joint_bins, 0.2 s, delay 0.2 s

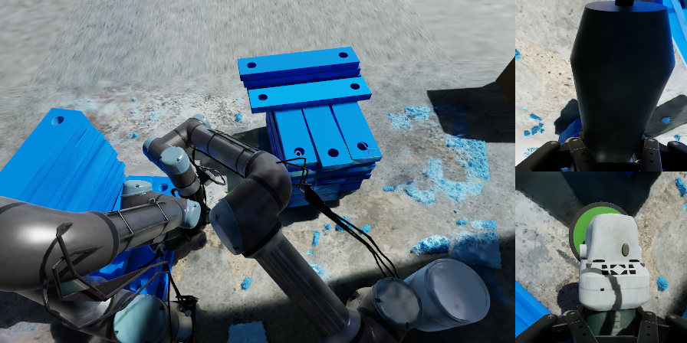R joints 133 -28 43 84 90 93, 359 207 211, -13 -11 -98, -75 -63 17, 60. L joints 72 -85 140 -5 -248 204, 342 229 213, 46 -54 -71, 76 65 0, 59. Camera -112 18 1168, 56 -1 -83, -6 -100 -3

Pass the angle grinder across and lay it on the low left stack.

128 127 124 133 128 128 232 128 128 128 128 128 128 54
